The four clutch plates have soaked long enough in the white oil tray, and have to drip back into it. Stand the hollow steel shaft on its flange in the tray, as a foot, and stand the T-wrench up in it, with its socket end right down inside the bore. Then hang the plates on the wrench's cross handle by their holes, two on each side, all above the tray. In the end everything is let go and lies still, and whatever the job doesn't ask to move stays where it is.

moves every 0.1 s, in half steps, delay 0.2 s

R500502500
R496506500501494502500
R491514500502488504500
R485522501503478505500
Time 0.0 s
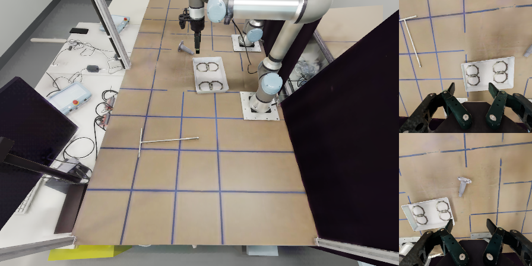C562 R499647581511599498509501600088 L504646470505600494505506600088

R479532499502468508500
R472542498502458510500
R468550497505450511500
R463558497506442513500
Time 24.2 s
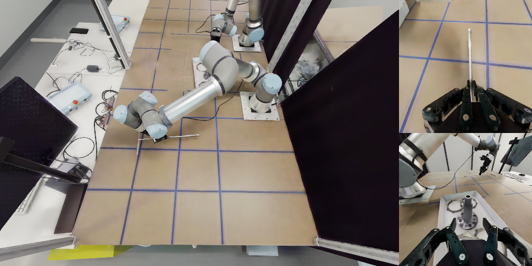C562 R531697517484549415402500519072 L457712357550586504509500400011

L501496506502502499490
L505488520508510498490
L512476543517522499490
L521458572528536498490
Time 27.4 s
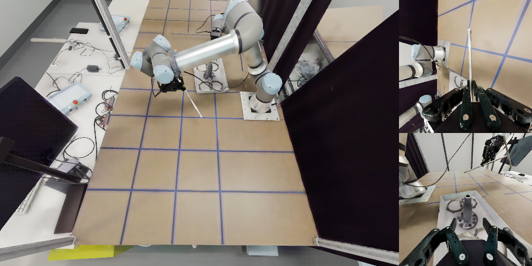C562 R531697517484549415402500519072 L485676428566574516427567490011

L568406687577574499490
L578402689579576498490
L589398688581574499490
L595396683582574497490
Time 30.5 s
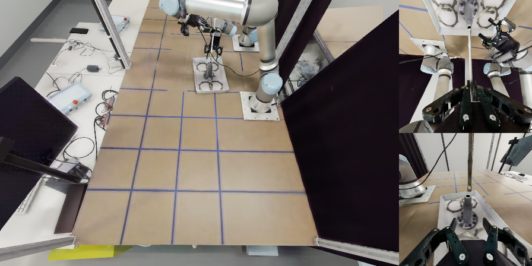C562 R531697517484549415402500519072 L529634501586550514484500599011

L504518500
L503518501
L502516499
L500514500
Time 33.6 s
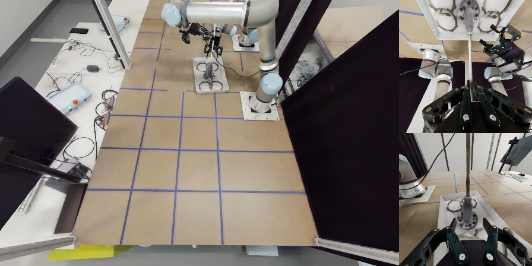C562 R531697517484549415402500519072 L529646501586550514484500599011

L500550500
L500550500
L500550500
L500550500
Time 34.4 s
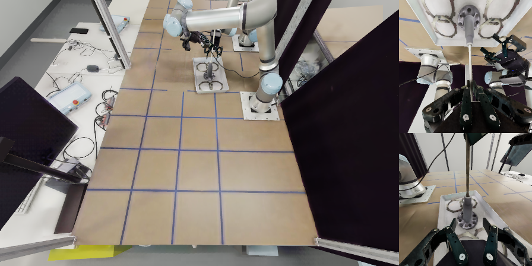C562 R531697517484549415402500519072 L529658501586550514484500599011

L499550498
L499550498
L500542500
L500534500
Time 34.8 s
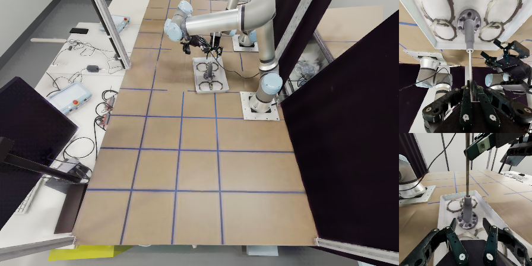C562 R531697517484549415402500519072 L530664501586550514484500599011

L498524501499500498523
L498516501499500498523
L497510499499500498523
L499506498499500498523
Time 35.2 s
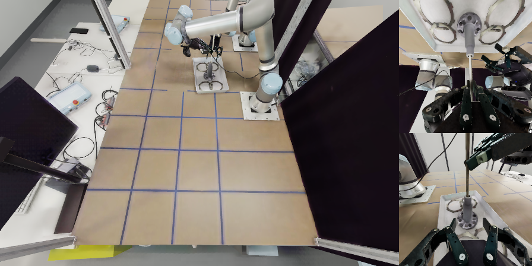C562 R531697517484549415402500519072 L530668501586550514484500599011

L490496498500500500513
L479490497
L469482495
L464480495
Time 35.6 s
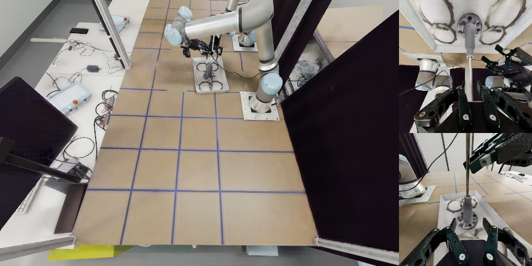C562 R531697517484549415402500519072 L529669501586549514484500599034

R503500505503498501500 L465492488
R505502511 L470506483
R507504514505496502500 L474520477
R509506520507496501500 L476528474
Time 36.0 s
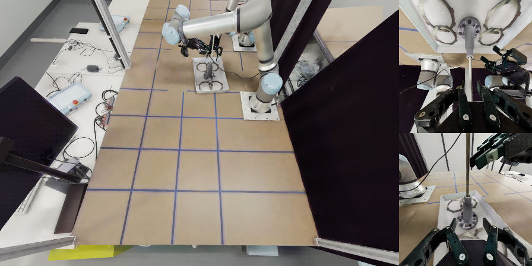C562 R531697517484550415402500518072 L525667500586549514484500599034

R509508520508494503500 L478534473
R510508522508494503500 L478536473
R509506518505494502500 L483528479
R509506518509492505492 L487530477
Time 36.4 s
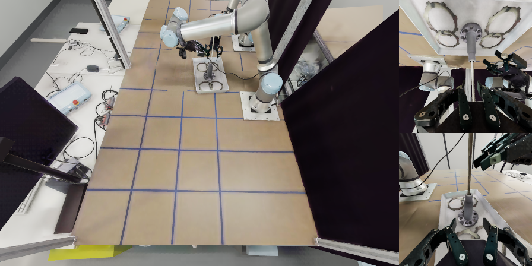C562 R532698519485552416401499516072 L523670497586550514484500599034

R509508518513488505492 L490532478
R510510517519484507492 L493536475
R509510518521480508490 L493538477
R509510518522478509491 L495540476
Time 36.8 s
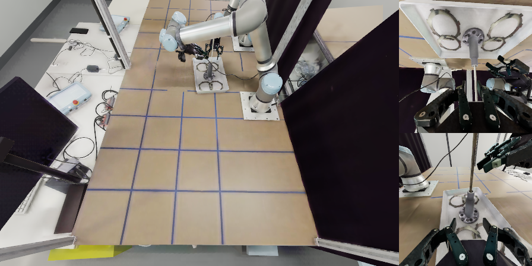C562 R534699521488555417401497513065 L521674495586550514484500599034

R509510515524478509492 L497542475
R509510515524476509492 L499542474
R509510515524478509493 L499540474
R509510515524478509491 L501540475500500500494
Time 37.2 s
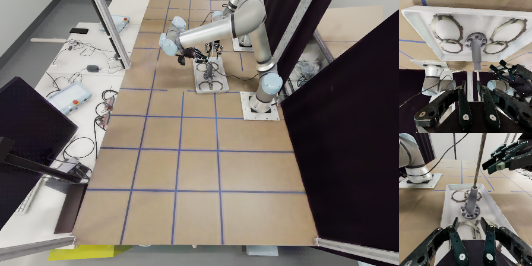C562 R535700523493562422400493503056 L521679492586550514484500599034

R509510515524478509491 L503540474500500500494
R509510515524478509491 L505540473500500500494
R509508514522478509490 L506538475
R509508514522478509491 L508538474
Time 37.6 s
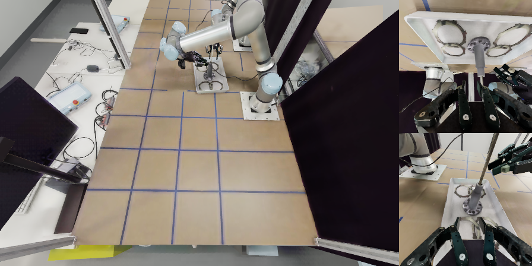C562 R536702525497570428401489493049 L521684489586550514484500599029

R509508514524478509492 L510538475
R509508514524476509492 L512540474
R508508512524478509493 L510538475
R508508512524478509491 L513538476
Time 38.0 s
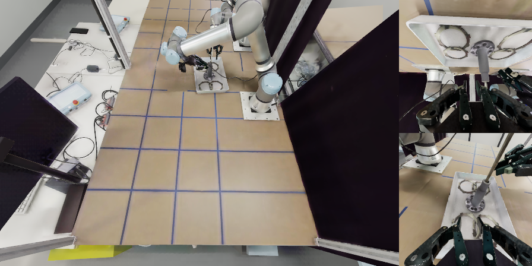C562 R537703527501576435402487483040 L522688486586550514484500599028

R506508513524478509492 L515536475
R506510513524476509492 L517536474498498501500
R506508513522478509490 L517534474
R506508513522478509491 L519534475495494509494
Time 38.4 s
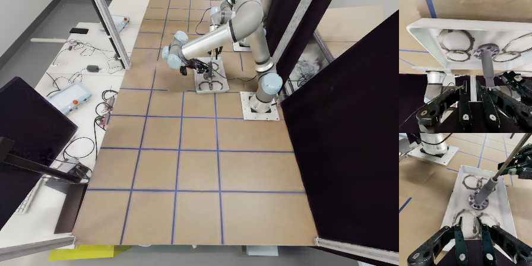C562 R538704528504582443405486473032 L524693483586549514484500599028

R506508513524478509492 L519532475492490515494
R506510513524478509492 L522532476488486521494
R505508511521480508494 L518528478488486521490
R506508513521480508500 L521528479485482525500
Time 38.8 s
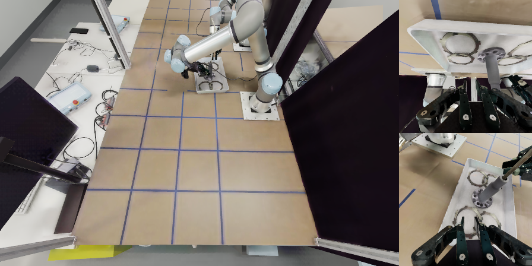C562 R539705530506588452408486463024 L526697480584553515481502598023

R506508513522478509500 L521528479484480527500
R508510512521480508500 L521528479483480530500
R508510512524478509500 L524528480482478533500
R508510512524478509500 L526528479481476535500
